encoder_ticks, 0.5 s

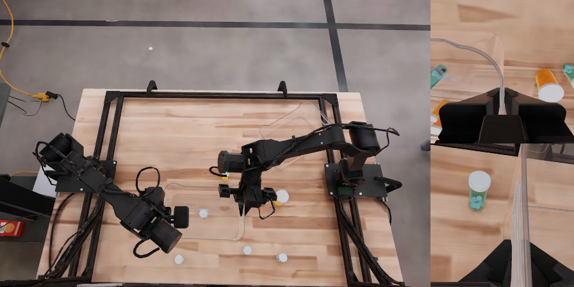R joints 4 108 79 -46 -43 -84, -145 -72 141, -70 14 -70, 1 98 19, 5. L joints -36 102 84 -72 -11 -127, -165 175 142, 17 -11 -98, 0 99 -11, 4. Camera -302 8 1034, 40 1 -92, 2 -100 0
2096,3272,2946,1527,1557,1095,5,1638,3212,3001,1226,1919,605,4

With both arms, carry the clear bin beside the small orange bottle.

2098,3325,2857,1665,1554,1098,0,1639,3241,2886,1366,1924,602,0
